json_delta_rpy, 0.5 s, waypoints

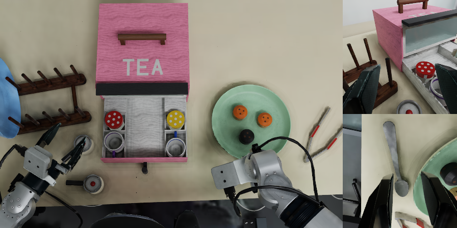R 214 -225 60, 11 -3 -99, 95 31 9, 29. L 265 169 130, 87 -46 -18, -47 -88 -1, 58. Camera 93 -53 930, 27 1 -96, 4 -100 0

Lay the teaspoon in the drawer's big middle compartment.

{"right": {"position": {"x": -4.9, "y": -17.1, "z": -5.2}, "rotation": {"roll": -7.6, "pitch": 3.2, "yaw": 5.3}, "grip": 0.33}, "left": {"position": {"x": 0.1, "y": 0.0, "z": 0.1}, "rotation": {"roll": 0.0, "pitch": -0.1, "yaw": 0.0}}}
